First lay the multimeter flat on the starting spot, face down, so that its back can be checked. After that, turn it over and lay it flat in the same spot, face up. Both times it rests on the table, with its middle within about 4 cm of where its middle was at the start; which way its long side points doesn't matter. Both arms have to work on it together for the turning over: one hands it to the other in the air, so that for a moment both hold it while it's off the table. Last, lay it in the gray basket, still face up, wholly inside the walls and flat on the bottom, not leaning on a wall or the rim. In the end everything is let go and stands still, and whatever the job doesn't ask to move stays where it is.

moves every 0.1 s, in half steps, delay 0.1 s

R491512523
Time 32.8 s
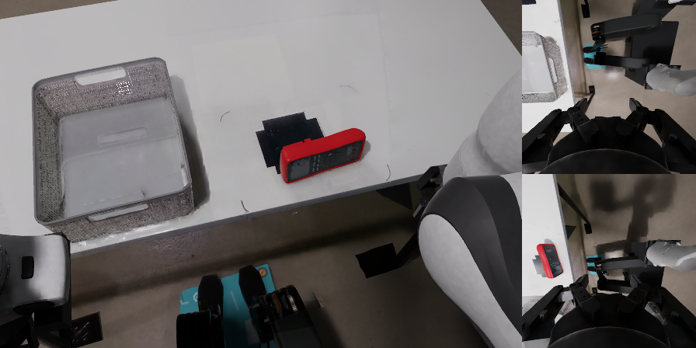C559 R556647308498600500519500402085e579584190 L431649282499600500522500402085e457584165

R484522548498498500500
R475536571498496500500
R468546585494494499500
R464552595494492499500
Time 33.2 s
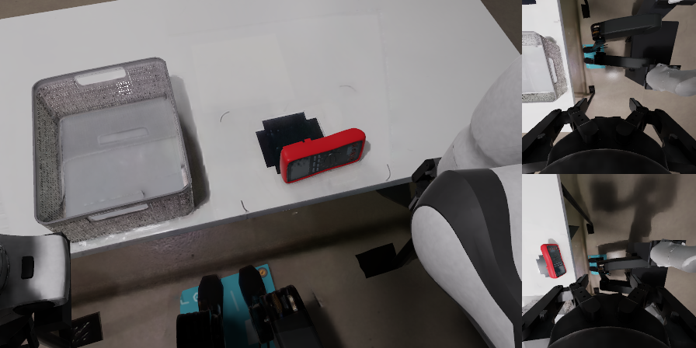C559 R555649313497600501519502402085e579582194 L431649282499600500522500402085e457584165

R468540577492494498500
R466540579494492499500
R465538581494492499500
R462540588496492499500
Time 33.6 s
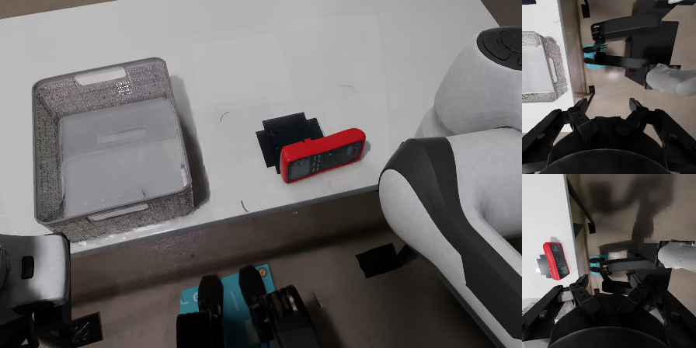C559 R551655324498600500521500402085e576578207 L431649282499600500522500402085e457584165

R467534573494494499500
R468538577494492499500
R467540583494492499500
R463544590496492499500
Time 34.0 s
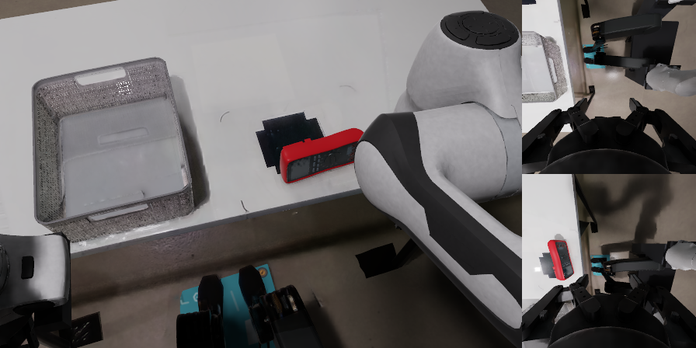C559 R548660334499600499523499403085e573575219 L431649282499600500522500402085e457584165

R468538575496494499500
R468542579494492499500
R467542583494492499500
R463544592496492499500
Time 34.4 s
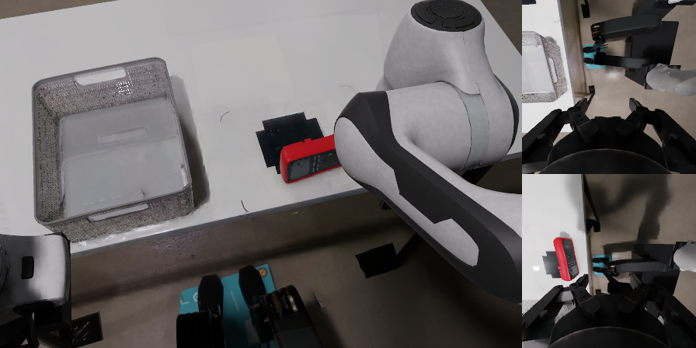C559 R544665344499600498525498403085e571575231 L431649282499600500522500402085e457584165

R468538577496492499500
R468542579496492499500
R467544583496492499500
R465546593496492497500
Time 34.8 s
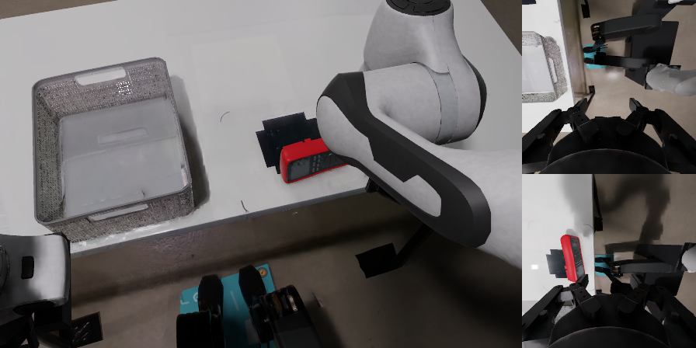C559 R541669353499600497527497404085e568576242 L431649282499600500522500402085e457584165

R470540578496494497500
R469544581496492497500
R470546586496492497500
R468548596496492497500
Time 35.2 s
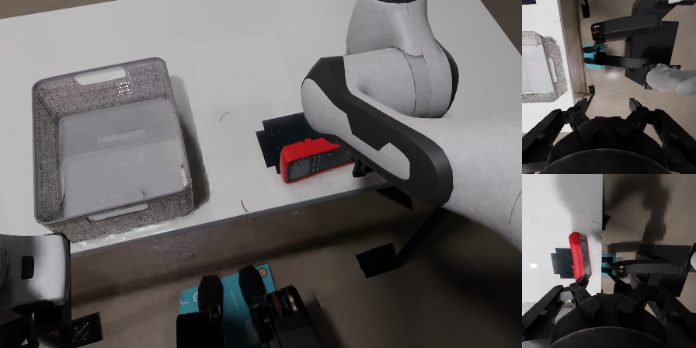C559 R537674364499600496528496404085e565580254 L431649282499600500522500402085e457584165

R473542580496492497500
R473544580497492495500
R475542574497492495500
R475538571497492495500
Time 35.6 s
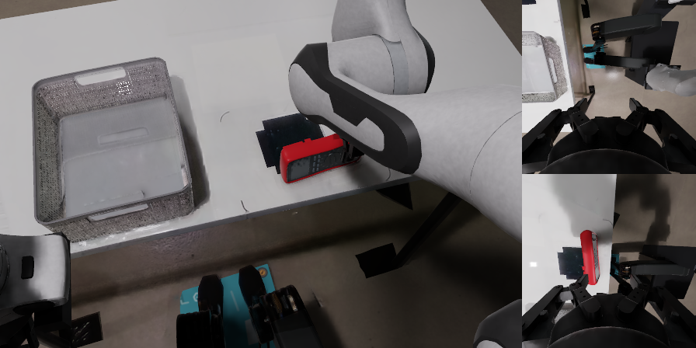C559 R533680375499600495530496405085e562585265 L431649282499600500522500402085e457584165

R477534565495492495500
R483530556495492495500
R488524538495494495500
R492520531495494495500
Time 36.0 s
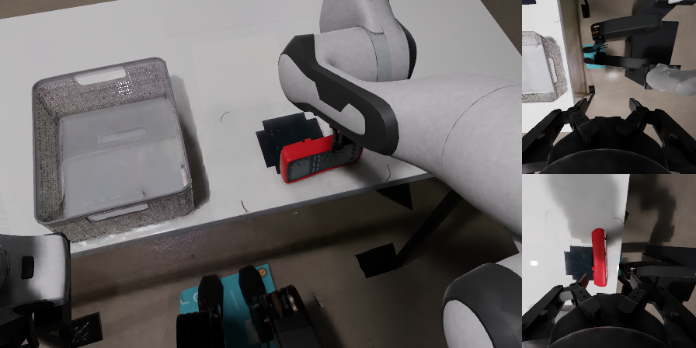C559 R530683383499600496532496405085e560589273 L431649282499600500522500402085e457584165

R493518525495494495500
R494516521495494495500
R494516521495494495500
R494516521495494495500
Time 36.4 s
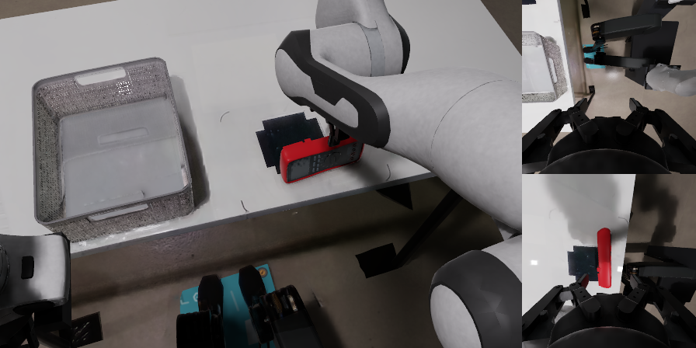C559 R529685387499600496532496405085e559592276 L431649282499600500522500402085e457584165

R494518521495496495500
R494518517495496493500
R496516511495496493500
R496512507495496493500
